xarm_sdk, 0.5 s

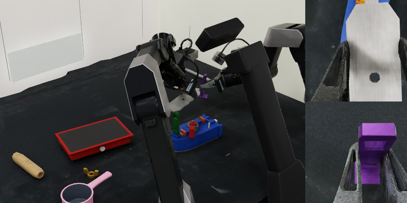R 458 -271 84, 82 40 -42, 42 -91 -4, 22. L 316 -21 198, 7 -65 -76, -99 -14 2, 48. Camera -491 881 843, 64 -60 -49, -68 -73 0
right.set_servo_cartesian([457.7, -271.4, 83.8, -174.6, -65.0, 20.0])
right.set_gripper_position(197)
left.set_servo_cartesian([315.5, -21.5, 197.5, 178.1, -40.9, -80.9])
left.set_gripper_position(430)

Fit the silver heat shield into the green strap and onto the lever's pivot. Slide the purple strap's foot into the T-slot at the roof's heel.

right.set_servo_cartesian([422.3, -227.8, 117.0, -171.6, -71.8, 27.5])
right.set_gripper_position(56)
left.set_servo_cartesian([300.7, -79.7, 177.4, 179.5, -42.7, -90.7])
left.set_gripper_position(291)
